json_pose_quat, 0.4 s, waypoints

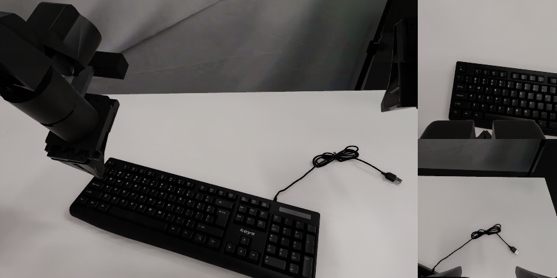R 338 -299 229, 75 -3 -66, -2 -100 2, 74. L 329 166 126, 42 -9 -90, -25 -97 -2, 0. Camera 27 -7 459, 74 -1 -67, -3 -100 -2
{"right": {"position": [0.338, -0.299, 0.229], "rotation": [0.014, 0.911, -0.003, 0.411], "gripper": 0.074}, "left": {"position": [0.329, 0.166, 0.126], "rotation": [0.020, 0.968, -0.122, 0.219], "gripper": 0.000}}

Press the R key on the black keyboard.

{"left": {"position": [0.325, 0.160, 0.093], "rotation": [0.023, 0.971, -0.127, 0.200]}}
